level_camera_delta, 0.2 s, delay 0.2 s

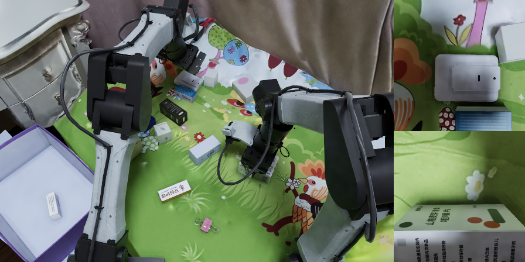R 152 666 396, -12 99 7, 46 -1 89, 61. L -39 585 685, 15 88 45, 87 10 -48, 95. Camera 698, 0 80 60, 100 0 0

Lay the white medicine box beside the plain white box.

R494499508500500503498 L508522508499502501501
